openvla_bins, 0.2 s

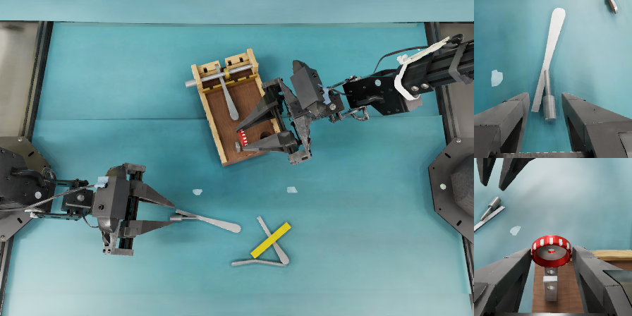R 16 -37 638, -92 36 17, -30 -91 28, 28. L -126 102 638, 82 22 53, -6 96 -29, 25. Camera 685, 0 -28 -96

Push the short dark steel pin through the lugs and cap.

128 128 128 128 128 128 0 131 131 132 128 127 121 96
